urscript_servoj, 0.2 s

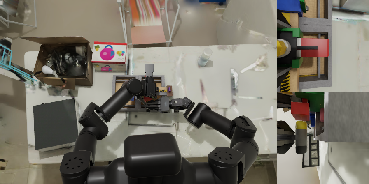R joints -35 -43 77 -78 141 24 -37, 369 -25 121, 7 96 -26, -100 7 -2, 11. L joints -46 6 -58 -65 102 44 71, 475 -30 85, 26 -1 -96, -5 -100 0, 76. Camera 36 23 1308, 33 0 -94, -3 -100 -1
servoj([-0.6193, -0.7427, 1.3415, -1.3669, 2.4630, 0.4145, -0.6516]) # right
rq_move(228) # right
servoj([-0.8059, 0.1008, -1.0043, -1.1278, 1.7771, 0.7715, 1.2388]) # left
rq_move(73) # left

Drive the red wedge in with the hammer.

servoj([-0.6138, -0.7460, 1.3519, -1.3728, 2.4663, 0.4112, -0.6617]) # right
rq_move(255) # right
rq_move(158) # left
